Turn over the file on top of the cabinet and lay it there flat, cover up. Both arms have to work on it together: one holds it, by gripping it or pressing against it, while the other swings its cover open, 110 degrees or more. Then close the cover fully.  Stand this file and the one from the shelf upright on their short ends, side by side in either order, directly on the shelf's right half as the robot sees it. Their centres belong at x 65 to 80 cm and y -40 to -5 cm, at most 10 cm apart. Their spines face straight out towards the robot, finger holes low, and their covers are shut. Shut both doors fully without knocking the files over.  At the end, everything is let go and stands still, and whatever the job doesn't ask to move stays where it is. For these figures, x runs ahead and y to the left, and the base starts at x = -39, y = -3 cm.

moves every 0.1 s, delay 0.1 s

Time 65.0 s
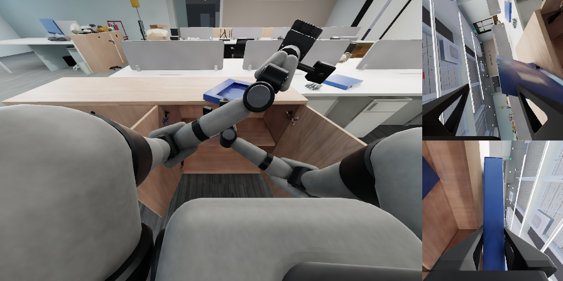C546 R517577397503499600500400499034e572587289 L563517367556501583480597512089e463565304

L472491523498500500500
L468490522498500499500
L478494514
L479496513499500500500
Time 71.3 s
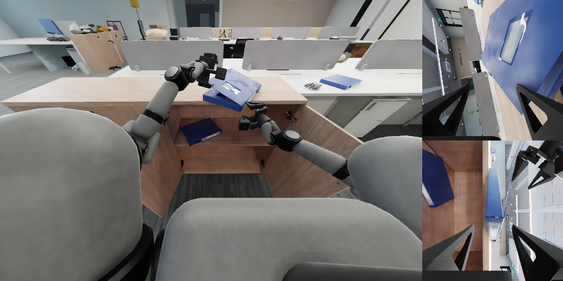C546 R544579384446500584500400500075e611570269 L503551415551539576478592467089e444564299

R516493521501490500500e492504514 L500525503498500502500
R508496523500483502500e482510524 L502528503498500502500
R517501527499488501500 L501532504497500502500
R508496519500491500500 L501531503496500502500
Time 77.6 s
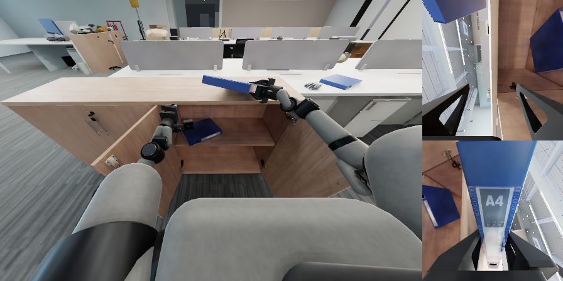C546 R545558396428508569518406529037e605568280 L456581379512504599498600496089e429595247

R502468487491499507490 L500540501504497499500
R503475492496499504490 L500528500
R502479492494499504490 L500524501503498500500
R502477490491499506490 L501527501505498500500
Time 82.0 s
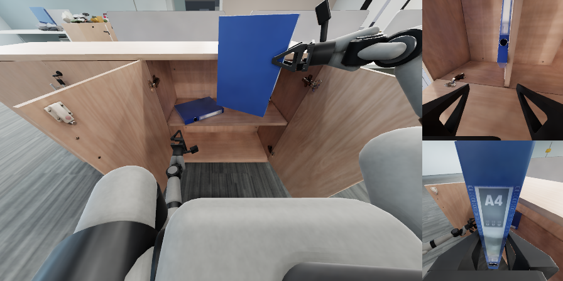C546 R552525371416520550551500586037e618549271 L454620383501481598500598519089e470611256

R501529500 L503513502
R499528499 L503507502
R500527501 L502502501
R501535501 L502500501
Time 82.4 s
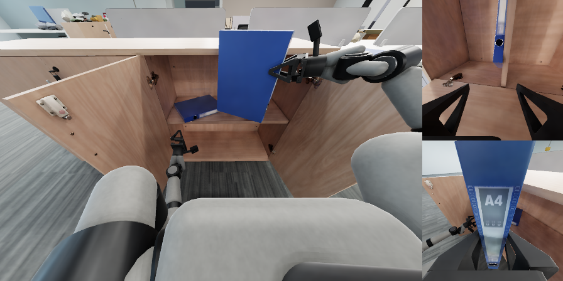C546 R551538370417522551552500585037e617557268 L453625382500481598500598519089e469615255

R500525500 L502500502
R498522499 L501500501
R498518500502500500490 L501500501
R498521499
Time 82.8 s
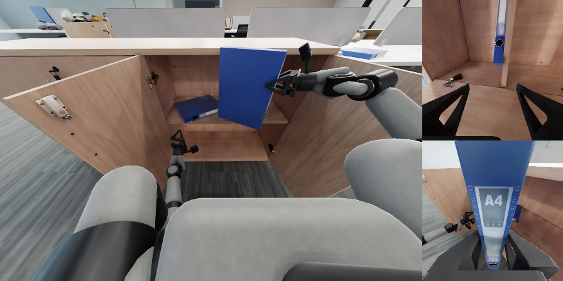C546 R552549371417522552553499585037e617562265 L453624382501481598500598519089e469615255

R498519499
R498513500
R497505500
R498504499
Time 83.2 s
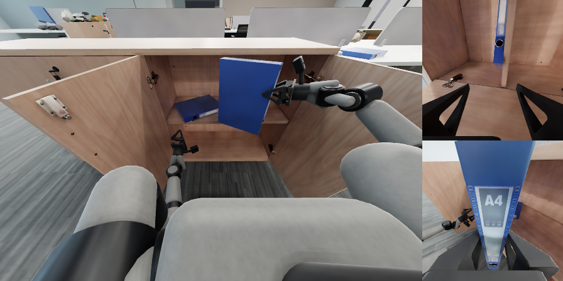C546 R552557371418523552553501585037e616565264 L453624382501481598500598519089e469615255

R498503499
R498504499
R498504499
R498504499
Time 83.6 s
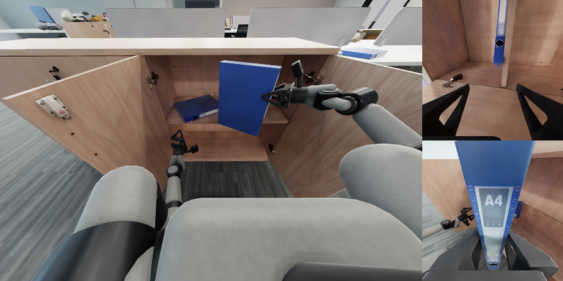C546 R552560371418523552553500585037e616566263 L453624382501481598500598519089e469615255

R498505499
R498502500
R498498500
R498496500
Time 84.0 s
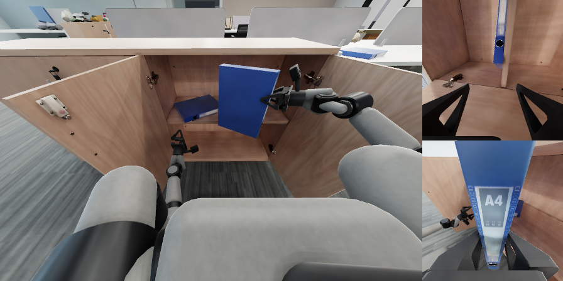C546 R552562371417523551553501585037e616567263 L453624382501481598500598519089e469615255

R499495500
R499495500
R499495500
R499496500
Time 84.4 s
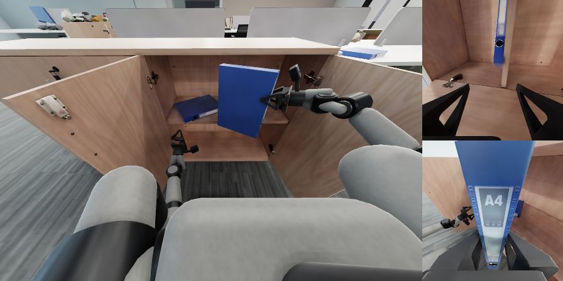C546 R552562371417522551553500585037e616567263 L453624382501481598500598519089e469615255

R500497500
hold
hold
hold
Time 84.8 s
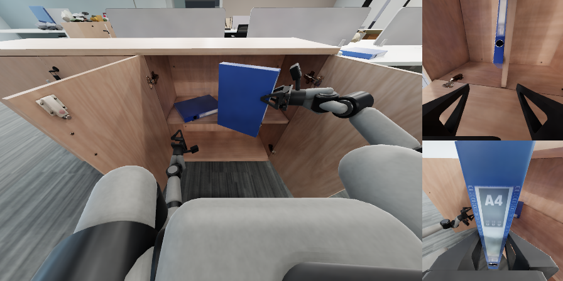C546 R552561371417522551553500585037e616568263 L453624382501481598500598519089e469615255

hold
R506502503500505500490
R512503507500509500490
R519507511499514501490
R523509511499516501490
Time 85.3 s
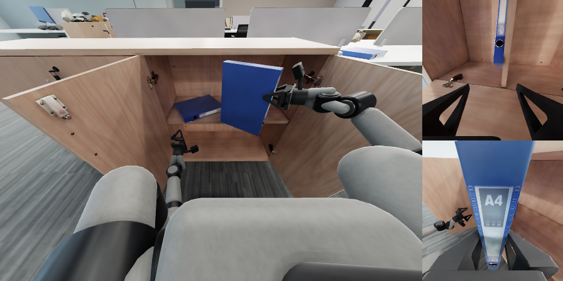C546 R556561374423521561562499579037e616569262 L453624382501481598500598519089e469615255

R524510515499518501490
R522510518499518501490
R517509522499518501490
R516508526499518500490
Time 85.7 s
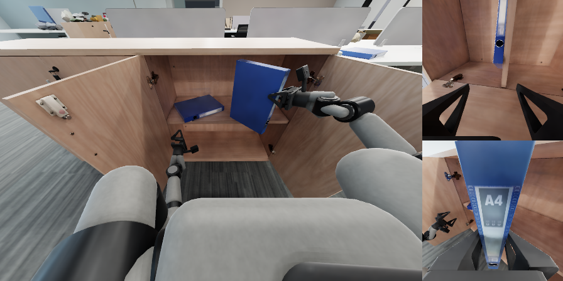C546 R565564381440520578579500561037e614573262 L453624382501481598500598519089e469615255

R514505532500519500490
R512504535500520500490
R508502536500519500490
R507502537500518499490
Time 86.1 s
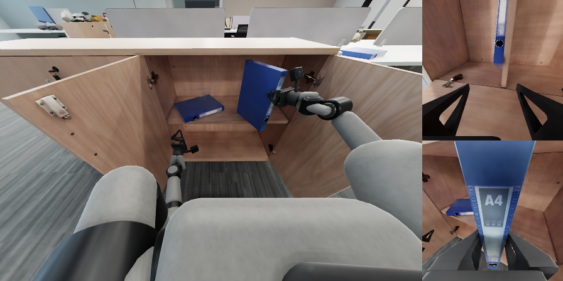C546 R570567395463522590593501538037e609575271 L453624382501481598500598519089e469615255

R508500538501517499490
R505500537501515500490
R502500532501512500490
R501499532501509500490
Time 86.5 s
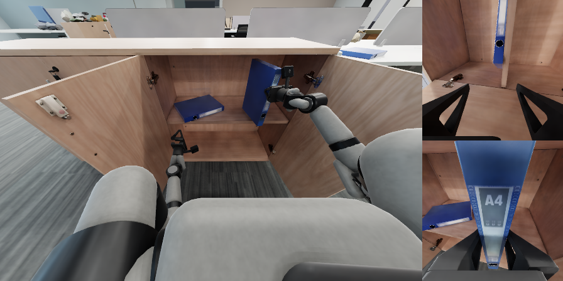C546 R573569409483522596599500517037e599576283 L453624382501481598500598519089e469615255

R501499535501508500490e469502529
R500497537501508500490e465501531
R497500536501506500490
R494501532500504500490
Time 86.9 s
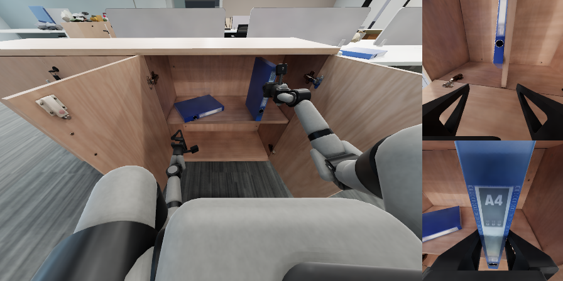C546 R575570423495522598600500505037e589575294 L453624382501481598500598519089e469615255

R495497528501503500490
R495496522501502499490
R495498516e480497513
R496502512501501499490e482501509
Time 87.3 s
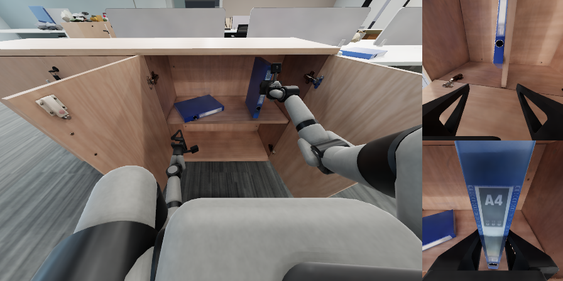C546 R575571432498521598600499502037e581571301 L453624382501481598500598519089e469615255

R497507509
R497508508
R499503505
R499499502
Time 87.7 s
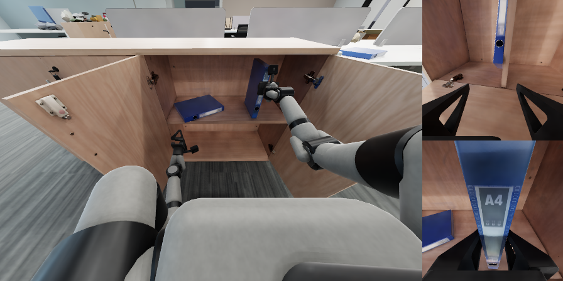C546 R574574435499522598600500501037e576571303 L453624382501481598500598519089e469615255

R499502501e493507500
R500506500e493509500
R498509499
R496506499499500500526
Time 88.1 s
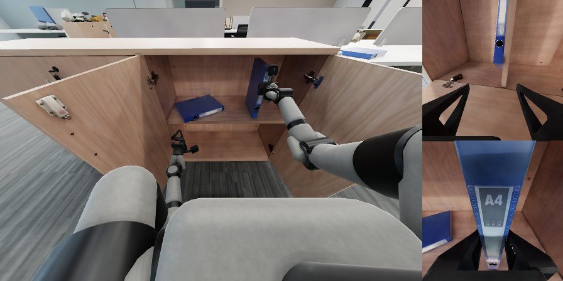C546 R575575436500521598600500500037e575572303 L453624382501481598500598519089e469615255

R497503500500500500526
R498503499500500500524
R500505499499500499506
R501506499
